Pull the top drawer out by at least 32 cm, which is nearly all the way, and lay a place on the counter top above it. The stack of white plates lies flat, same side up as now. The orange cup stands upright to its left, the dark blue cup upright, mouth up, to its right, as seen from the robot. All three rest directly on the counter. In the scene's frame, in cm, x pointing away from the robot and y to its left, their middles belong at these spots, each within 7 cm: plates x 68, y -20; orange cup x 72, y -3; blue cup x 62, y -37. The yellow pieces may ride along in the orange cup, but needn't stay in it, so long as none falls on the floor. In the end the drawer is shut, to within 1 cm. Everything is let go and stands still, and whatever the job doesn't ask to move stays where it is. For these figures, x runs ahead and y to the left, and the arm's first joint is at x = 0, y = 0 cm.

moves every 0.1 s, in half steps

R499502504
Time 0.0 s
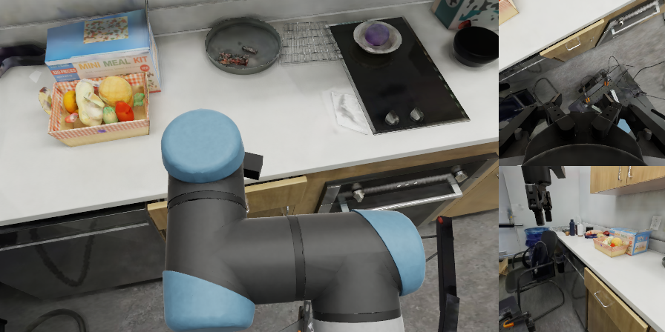C560 R489647300500600504597501475085

R500510515500504500500
R499522532502508501500
R498536549504512501500
R496550564505514503500
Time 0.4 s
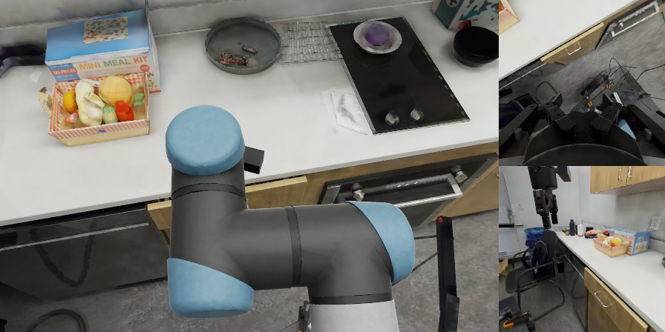C560 R489649305500600506596502471085

R497564574505518503500
R497576582506522505500
R496586587507524504500
R496598591507526504500
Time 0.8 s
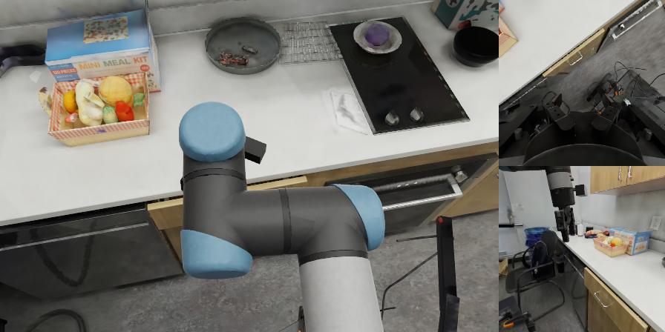C560 R488664323498599512590507457085

R497608590508528506500
R499616588507532508500
R499622582509532508500
R499626573509534508500
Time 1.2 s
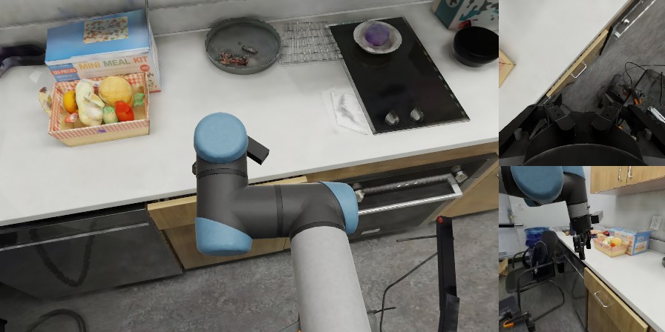C560 R488684339497598519580514441085

R500630565509534508500
R499632554509534510500
R500632544510534512500
R501628531510534512500
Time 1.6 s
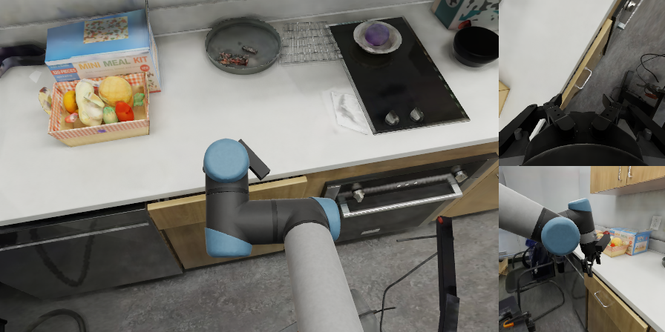C560 R488706350495596527564523427085

R504622520508534512500
R503616510508532512500
R504610499508530512500
R502600491508530512500
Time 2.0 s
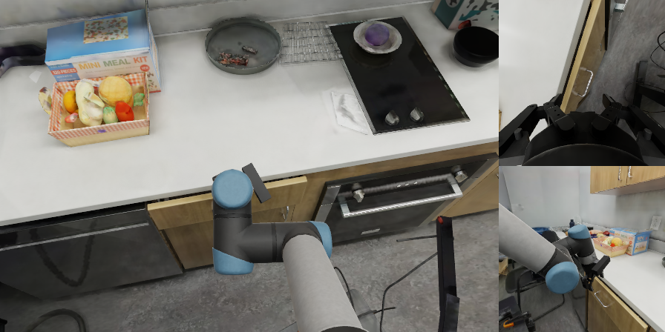C560 R488726352494594534546533418085

R502590485506528513500
R503580480506526513500
R503570476505524511500
R503560474505522511500
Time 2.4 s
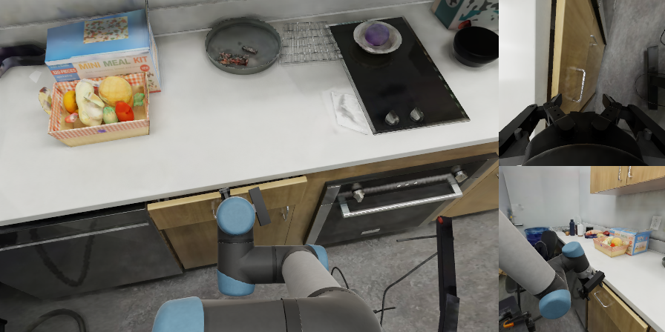C560 R489739350493591540529540413085

R501550475503520510500
R501542475503516510500
R501534477502512508500
R500526479502508506500
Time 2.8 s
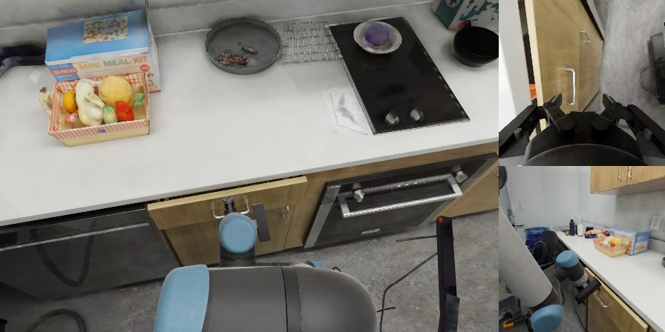C560 R489746346492590543519544412085

R500516485501506502500
R499510490
R500506494
R500506494
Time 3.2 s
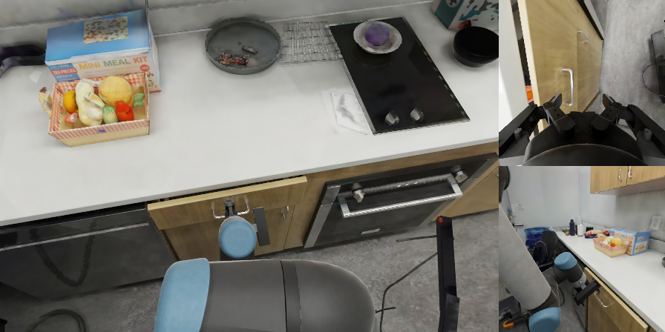C560 R489747346493589544517545412085

R500506494
R500506494
R499504496
hold
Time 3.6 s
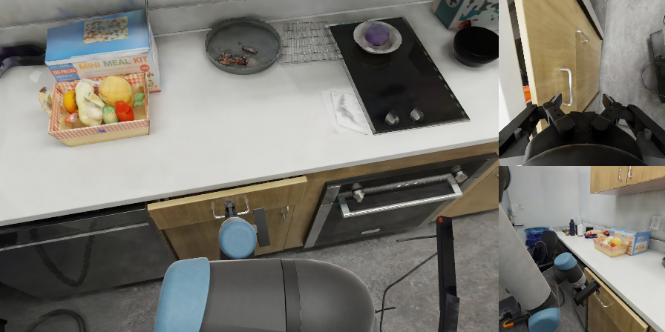C560 R489747345493590544517544412085

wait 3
R498510507
R498520513
R495526518
R495526518
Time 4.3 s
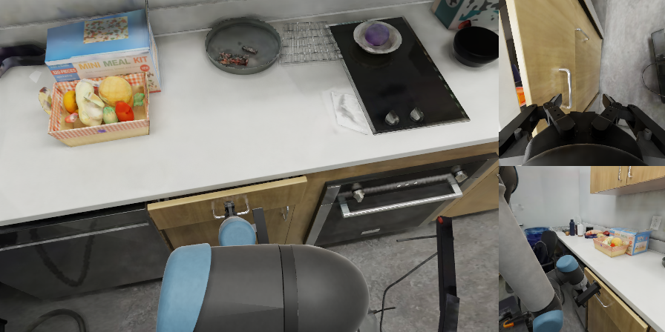C560 R488751347492590543517544412085

R494524521
R495524520
R495524518
R496526516
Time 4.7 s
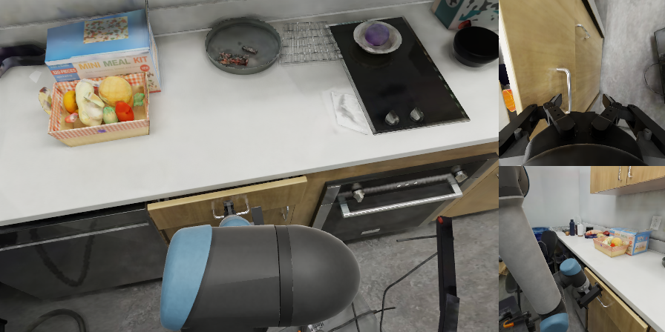C560 R488755349492590543517544412085

R497526511
R500524506
R500518500
R499514498
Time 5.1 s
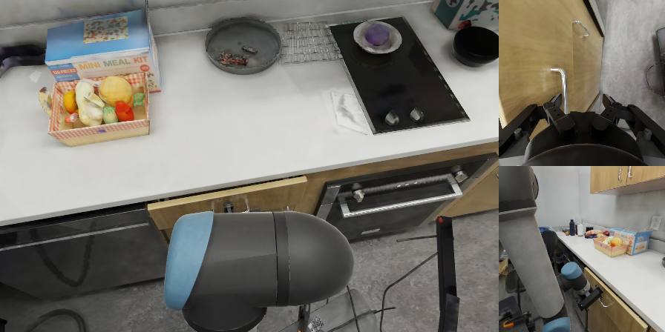C560 R487760350492590543517544412085

R502508493
R502504487
R504500478
R505498474
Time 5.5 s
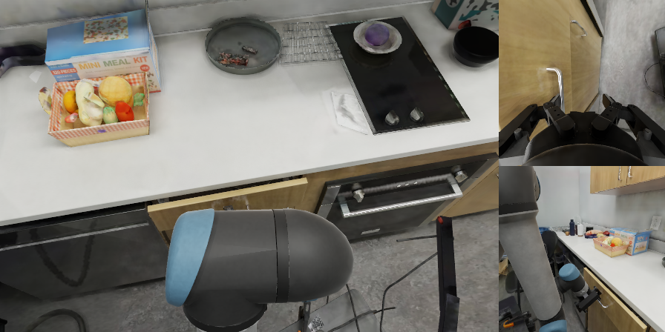C560 R488761347493590543517544412085

R507498469
R507496473
R507496473
R507496473
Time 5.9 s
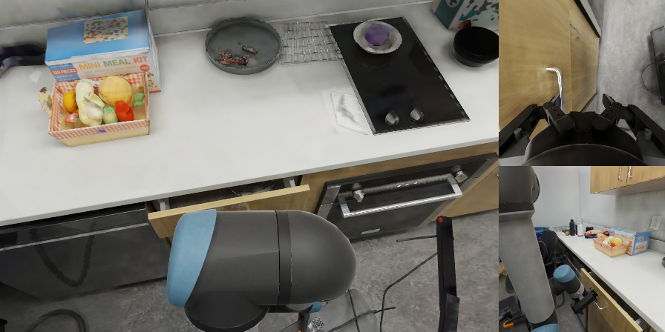C560 R489761342493590543517544412085

R508496471
R508496471
R507496473
R505496476
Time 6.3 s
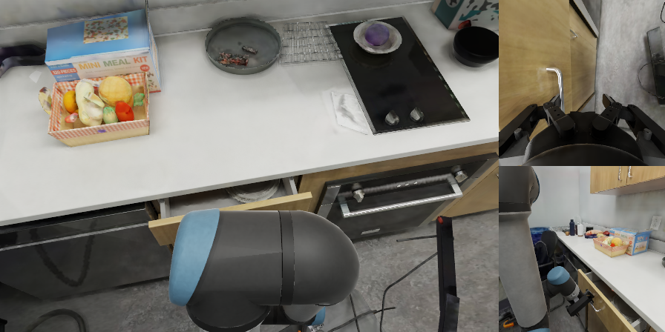C560 R490761336493590543517544412085

R505492482
R504488484
R502478493
R501470498498500501500
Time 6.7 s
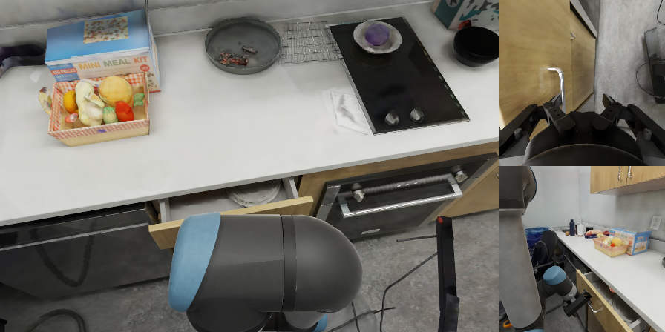C560 R490759333493590543517543412085

R501464502
R501464502
R501464502498500499500
R500464500493500498500
